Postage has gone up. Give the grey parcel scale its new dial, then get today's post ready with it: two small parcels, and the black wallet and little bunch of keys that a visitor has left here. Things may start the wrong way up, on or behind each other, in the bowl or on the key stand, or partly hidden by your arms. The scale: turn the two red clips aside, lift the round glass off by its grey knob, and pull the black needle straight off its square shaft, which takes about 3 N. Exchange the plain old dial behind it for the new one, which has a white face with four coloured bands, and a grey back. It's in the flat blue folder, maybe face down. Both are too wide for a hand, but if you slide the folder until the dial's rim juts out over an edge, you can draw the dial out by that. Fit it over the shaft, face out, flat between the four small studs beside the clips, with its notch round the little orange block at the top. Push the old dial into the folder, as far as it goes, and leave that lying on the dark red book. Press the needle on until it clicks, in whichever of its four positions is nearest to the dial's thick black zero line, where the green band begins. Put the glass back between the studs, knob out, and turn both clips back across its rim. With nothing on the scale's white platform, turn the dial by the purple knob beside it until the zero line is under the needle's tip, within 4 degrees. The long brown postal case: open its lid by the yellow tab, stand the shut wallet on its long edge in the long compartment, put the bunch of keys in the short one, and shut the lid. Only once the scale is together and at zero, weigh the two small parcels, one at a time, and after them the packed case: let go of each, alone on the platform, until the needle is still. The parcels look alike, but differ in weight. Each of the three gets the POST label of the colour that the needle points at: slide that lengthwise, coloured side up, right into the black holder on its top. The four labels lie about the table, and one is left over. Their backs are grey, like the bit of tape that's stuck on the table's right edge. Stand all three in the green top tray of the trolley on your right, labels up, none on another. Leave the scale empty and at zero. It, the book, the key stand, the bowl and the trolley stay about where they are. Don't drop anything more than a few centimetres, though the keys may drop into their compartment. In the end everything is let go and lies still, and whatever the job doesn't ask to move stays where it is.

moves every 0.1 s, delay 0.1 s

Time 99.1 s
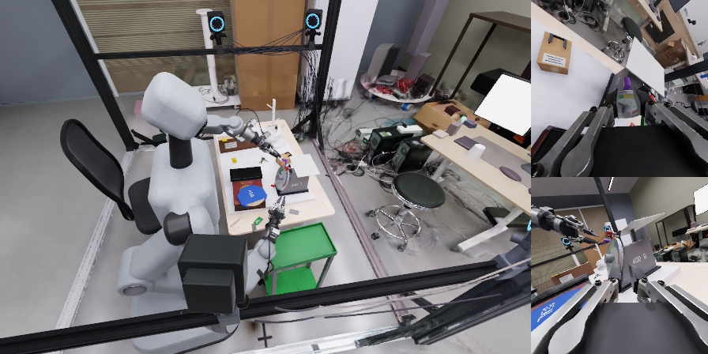C545 R521745461532487594590535474017e458728314 L518722511577563491543438434026e370674526

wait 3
L508505498501501500500
L515510496503501500500
L516514497504501501500
L514514497503502501500e524476518
L508509499502501501474e515483511
L501506502501500502474
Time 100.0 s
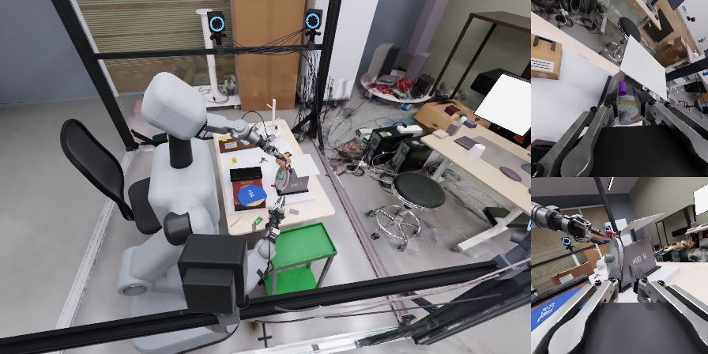C545 R521745461532487594590535474017e458728314 L525725509577563492541441431021e377668532

L499502500500500501484
L500501499500500500487
L500501499500500500487
L500501499500500500487
L501499496505503501490
L503496492510505502490
L505494489512506503490
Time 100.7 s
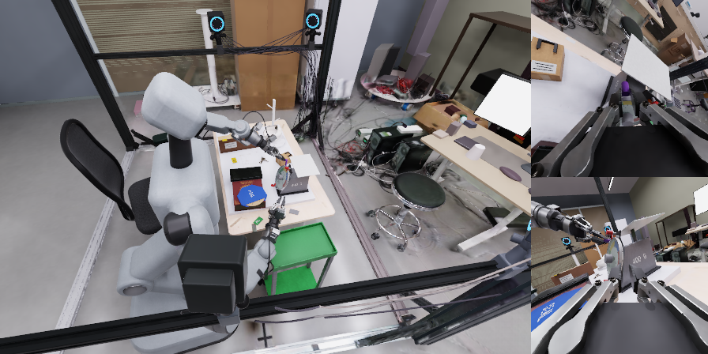C545 R521745461532487594590535474017e458728314 L525726509576565494541445427014e380665533

L505494488512507503490
L504495489511506502490
L503496489509505502490
L502498492505503501490
L501499496
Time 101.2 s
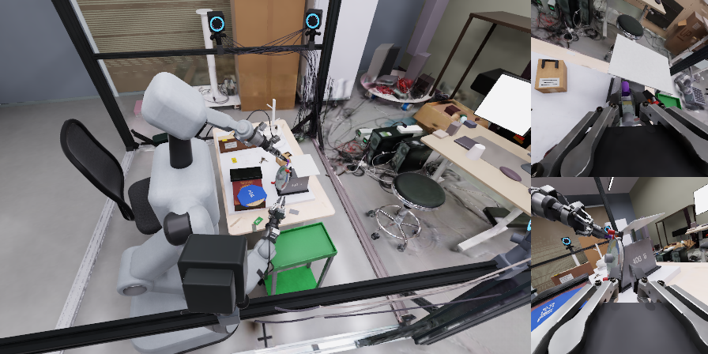C545 R521745461532487594590535474017e458728314 L527723506573569500537461416014e388657538

L500500498
L500500498
L500500498
L500500498
L500500498
L500500498
L500500498
L500500498
L500500498
L500500498
L500500498
R491498511496499504500 L499501499498500500490
R482496523492498507500 L499502501496499499490
R465486534487495510500 L499501501496499499521
R457481539481493512500 L499501501498499500521
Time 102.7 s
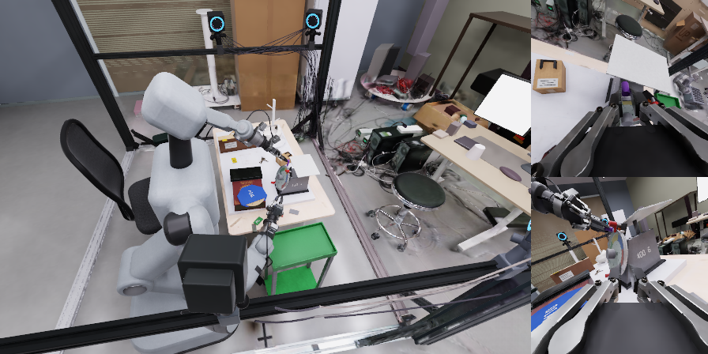C545 R519746465532496594588538472017e458728314 L527723505573568499536461415014e388657538

R451471539480491511500 L490492502500500501519
R450468537479490509500 L482482504500499501507
R456473532483492507500 L485479523504498502513
R464475528488494505500 L491484543509498505511
R473488520491496505500 L498501557511496508522e506484505
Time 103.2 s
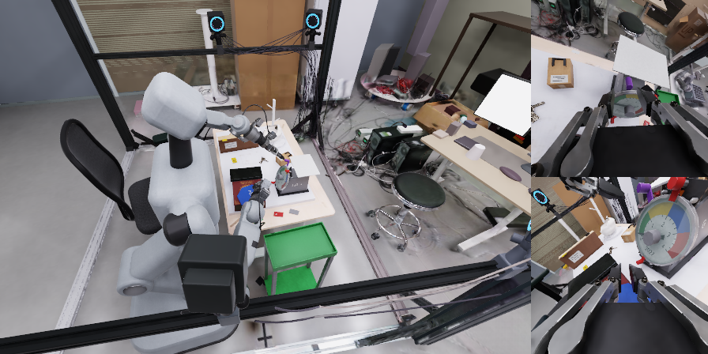C545 R495739483516540590583544466017e465732326 L521719509570571501538464415041e381664534

R481489516494498503500e517501525 L502516560511494509517e516473510
R492496507497499502500e524494508 L501533556511494510526
R497496503 L500540554511494509518
L499546547510495508523
Re520491495 L499549543509495508515
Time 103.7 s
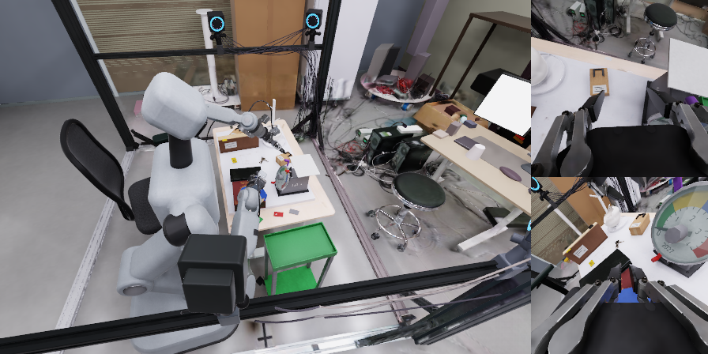C545 R489736488511547587582545465017e471732336 L522729535559578520548486413075e390655538

Re526487494 L497547535507496507509
L496541530506497505500
L496532523504498504500
Re520489497 L496524517503498503500
Re520489497 L498512511502499502500e506504501
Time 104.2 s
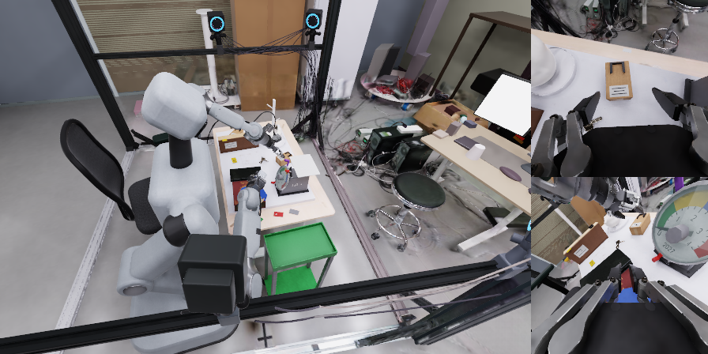C545 R489736488511547587582546465017e477729334 L522748549552580531553499415087e402648541

L497505505e500506500
L499500505
L498500504
L498500504
L498500504
L499500504
L499500504
L499500503
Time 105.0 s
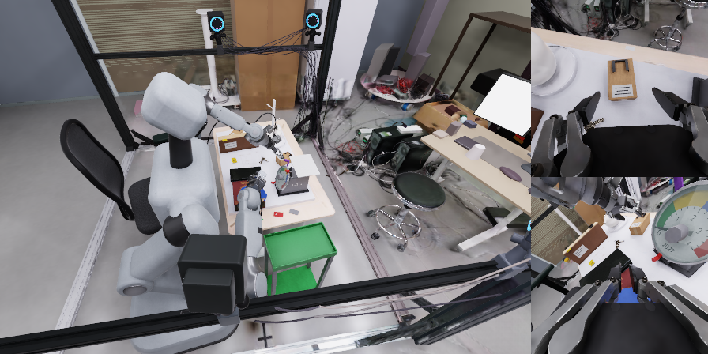C545 R489736488511547587582545465017e481727333 L522750550551580531553500415087e404649541

L499500502
L499500502
L499500502
L499500502
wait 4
L506509505
L511519509
L513526511
L512528512
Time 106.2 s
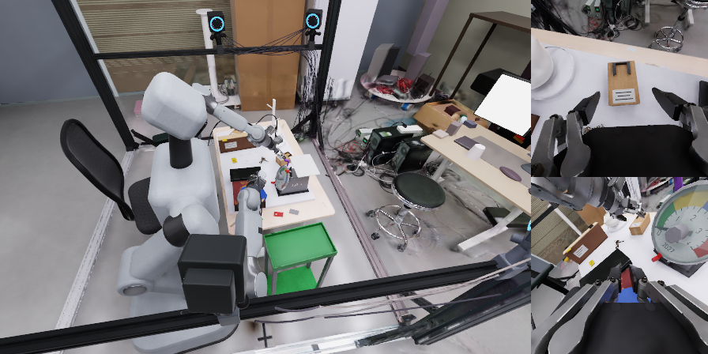C545 R489736488511547587582545465017e481727333 L525754553551580532553500415087e409648542

L511524511
L509520509
L504511504500499500460
L501505501500499500460e501505500
L500502499500500500460
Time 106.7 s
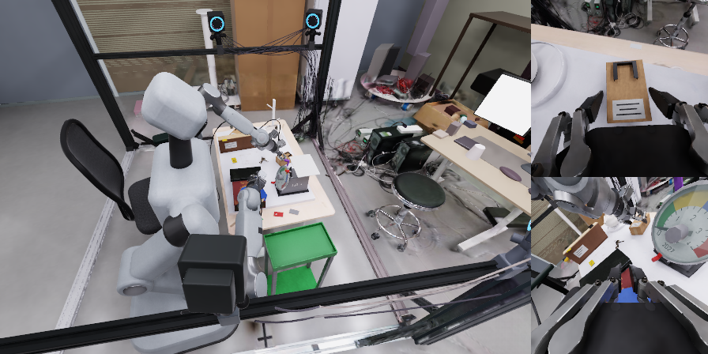C545 R489736488511547587582545465017e481727333 L530763557551580533554500416070e419648542

L500501500499500500460
L499501500499500500460
L499501500500500500460
hold
hold
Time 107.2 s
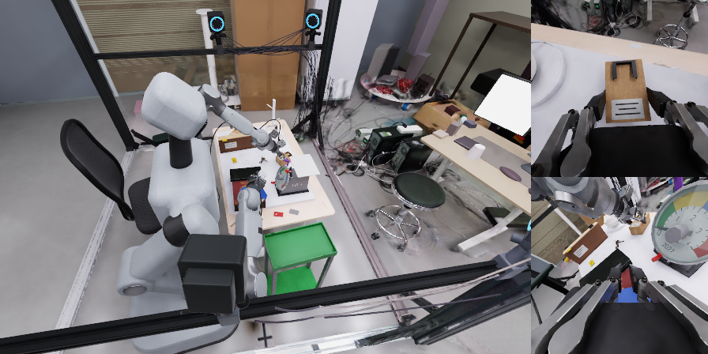C545 R489736488511547587582545465017e481727333 L530763557551580532554500416064e418649542

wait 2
L500487499
L501474498
L515456491500502498490
L528444483501503497490
L535439477501505497490
L536440474501507498490e505498500
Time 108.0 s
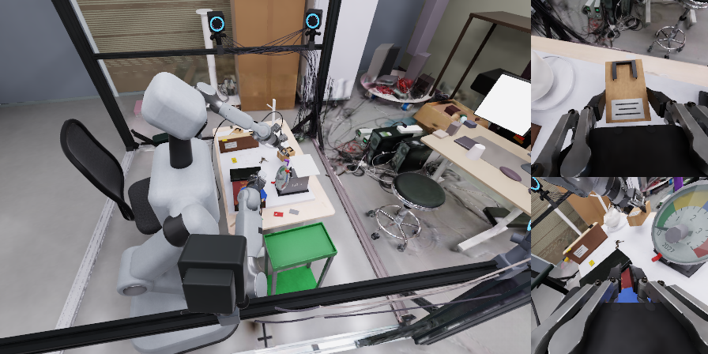C545 R489736488511547587582545465017e481727333 L533748553550581532552502415064e415647542

L534441472501509499490e507499500
L533442469500510499490
L531445465500514499490
L532445463500516499490
L529452456500520498490
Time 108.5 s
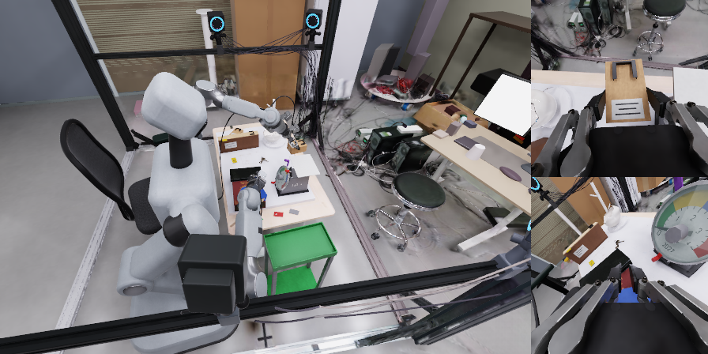C545 R489736488511547587582545465017e481727333 L546723538553581523535503406064e419644542

L527457450499523497490
L517473444499527496490
L511484440499529495490
L496500442499527498490
L487507443500526500490e500493499
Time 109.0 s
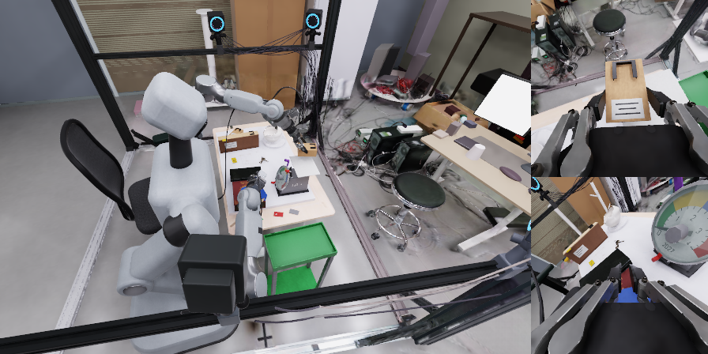C545 R489736488511547587582545465017e481727333 L555710511562579495490501401064e422638541

L485514459500519501490
L488517473500511502490
L494516488500505501490
L498514493
L500512498e506489497
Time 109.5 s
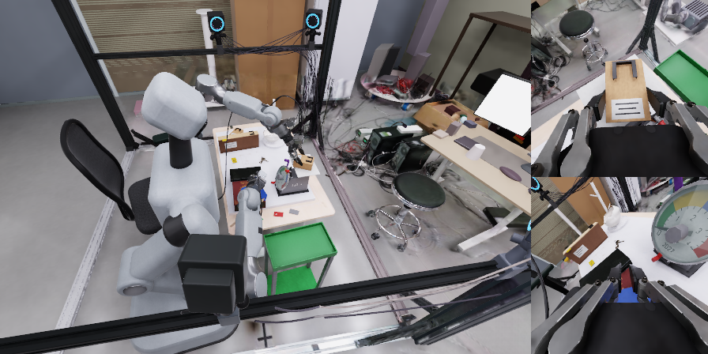C545 R489736488511547587582545465017e481727333 L549718497557580481467501406064e422636540

L501510498e507486497
L500504499500500500521
L501500500500500500521
L501498499500500500518
L501498499499500500506
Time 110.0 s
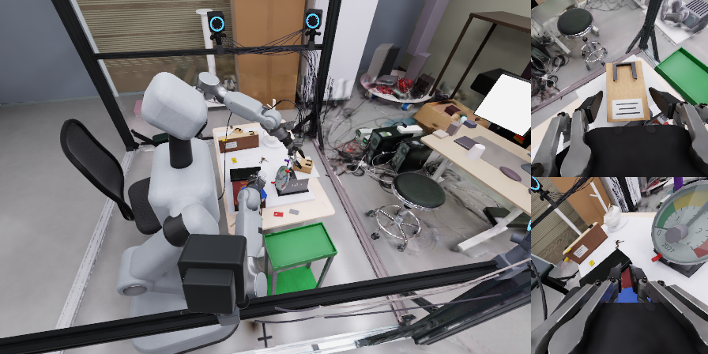C545 R489736488511547587582545465017e481727333 L549721496557580481467501406080e424634540

L501498499
hold
hold
L498487501
L495476502
L493467502
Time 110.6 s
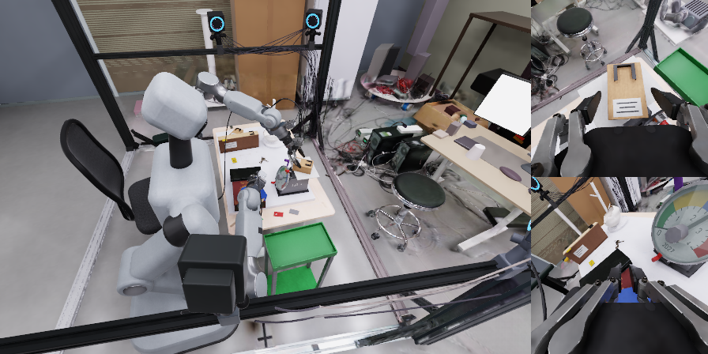C545 R489736488511547587582545465017e481727333 L548719497557580480467500406083e423633540

L492465500e484491499
L494470500e488485497
L495479501
L496490500
L499497499e500493498
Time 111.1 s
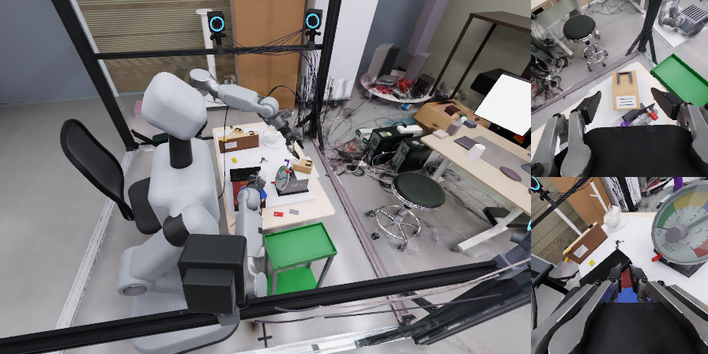C545 R489736488511547587582545465017e481727333 L546706498558579480467501406083e416630539

L498501499e501495499
hold
hold
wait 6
R512500492493501504500
R523501484485502509500
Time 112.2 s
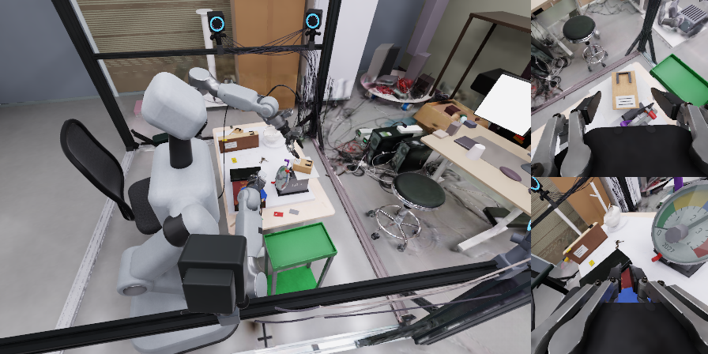C545 R489738487510550586581546464017e482726334 L545705498557579480467500406083e416628539

R538496476480508511507e527488524
R542499470476514512507e535482530
R543504467475518510511
R540507469477521510507
R539515470479524512510e542464517
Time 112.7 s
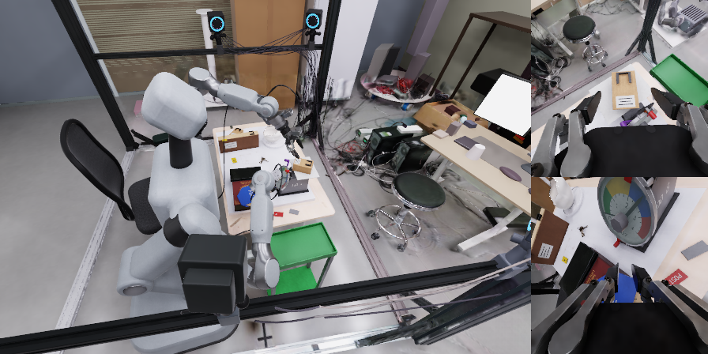C545 R506742471511582556559540430026e495720346 L545705498557579480467500406083e416628539

R540519471481525512507e562436502
R549526470482526509510
R552530474483528508507
R546535481485530506507e526460517
R547534485485530502500
